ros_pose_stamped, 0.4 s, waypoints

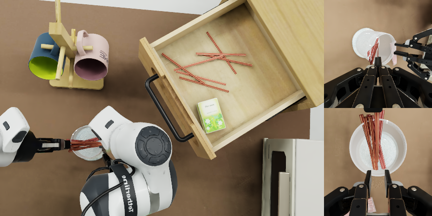R 542 -61 108, -2 35 -94, 100 6 0, 23. L 530 35 135, 3 -59 -80, 7 -80 59, 2. Camera 553 -140 1010, 10 -8 -99, 5 -99 9
right_pose: {position: {x: 0.5424, y: -0.0613, z: 0.1077}, orientation: {x: -0.675, y: -0.716, z: -0.122, w: 0.128}}
right_gripper: {position: 0.0230}
left_pose: {position: {x: 0.5303, y: 0.0346, z: 0.1354}, orientation: {x: 0.949, y: 0.037, z: 0.004, w: 0.313}}
left_gripper: {position: 0.0023}

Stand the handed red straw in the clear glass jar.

right_pose: {position: {x: 0.5355, y: -0.0650, z: 0.0987}, orientation: {x: -0.673, y: -0.719, z: -0.121, w: 0.127}}
right_gripper: {position: 0.0235}
left_pose: {position: {x: 0.5333, y: 0.0264, z: 0.1281}, orientation: {x: 0.945, y: 0.028, z: 0.009, w: 0.325}}
left_gripper: {position: 0.0143}
